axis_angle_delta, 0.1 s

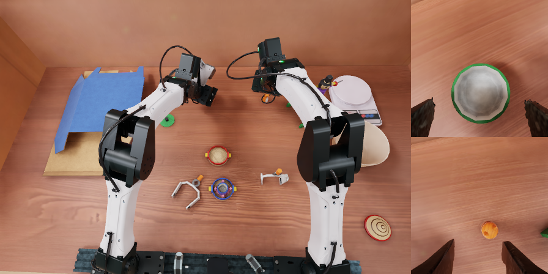R 575 -166 103, 51 -10 -85, -23 -97 -2, 42. L 575 56 71, 54 -31 -78, -49 -87 0, 78. Camera 49 6 752, 44 5 -90, 3 -100 -4

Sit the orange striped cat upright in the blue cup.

right position: -0.5 -0.7 -1.8; rotation: -0.24 0.95 -0.20 2.6; gripper: 4.2
left position: 0.0 0.1 -0.1; rotation: 0.43 0.73 0.53 0.4; gripper: 7.9
